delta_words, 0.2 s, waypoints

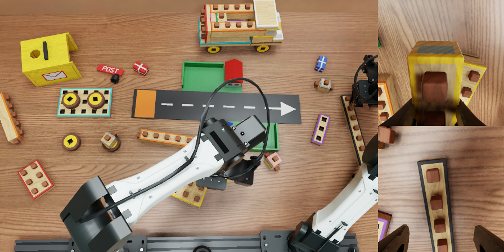R 503 835 372, 1 100 7, 100 -1 -3, 58. L 56 773 156, -3 100 -2, -14 -2 -99, 31. Camera 908, 1 94 34, 100 -1 0

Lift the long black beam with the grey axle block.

R left 4 down 21 away 7 tipnear 4 ccw 7 open 1 L left 32 down 15 near 11 tipaway 1 cw 9 tipright 1 close 14
